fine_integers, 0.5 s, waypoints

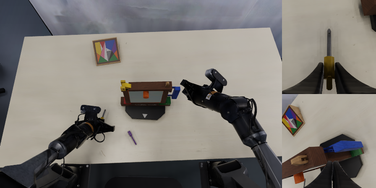R 281 -164 237, 54 38 -75, -35 -71 -61, 0. L 222 186 61, 47 -15 -87, -19 -98 7, 12. Camera 7 6 907, 37 0 -93, -3 -100 -1
28102,-16376,23651,-24121,7004,-5952,0,22157,18635,6133,29231,-2561,7532,1214

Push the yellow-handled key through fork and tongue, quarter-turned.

29830,-11446,23807,-21915,9306,-4101,0,22668,10552,17572,29854,-1672,10334,0
